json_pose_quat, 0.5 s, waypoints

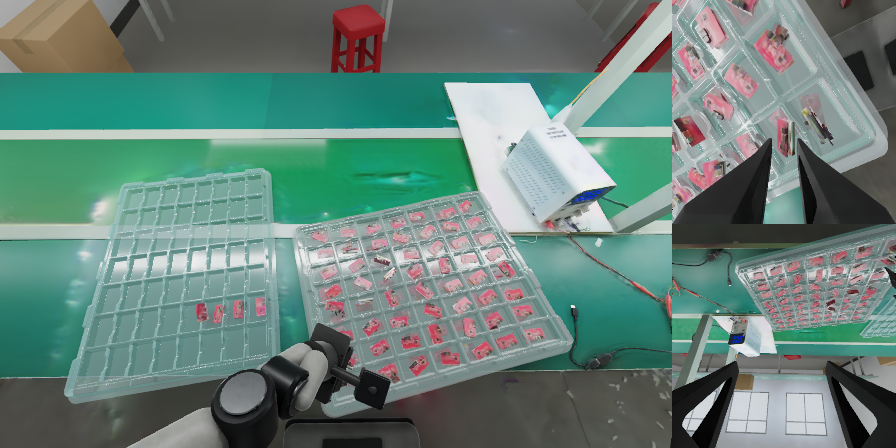R 280 -248 354, 58 -2 -81, 1 100 -2, 89. L 363 51 42, 6 -36 -93, -91 37 -21, 24. Camera 333 64 615, 49 -1 -87, 0 -100 1
{"right": {"position": [0.280, -0.248, 0.354], "rotation": [0.305, 0.000, 0.952, -0.013], "gripper": 0.089}, "left": {"position": [0.363, 0.051, 0.042], "rotation": [0.072, 0.534, -0.825, 0.171], "gripper": 0.024}}

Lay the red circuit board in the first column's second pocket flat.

{"left": {"position": [0.372, 0.050, 0.043], "rotation": [0.071, 0.534, -0.826, 0.165], "gripper": 0.025}}
